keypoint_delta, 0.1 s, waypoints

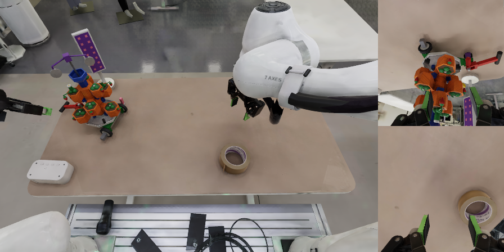R 167 546 432, 0 100 -1, 53 -1 -85, 67. L -490 501 409, 33 84 43, -92 17 36, 63. Camera 721, -2 83 56, 100 2 0

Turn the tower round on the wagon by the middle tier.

R501500500494499503499500496 L479499508498503496506501492
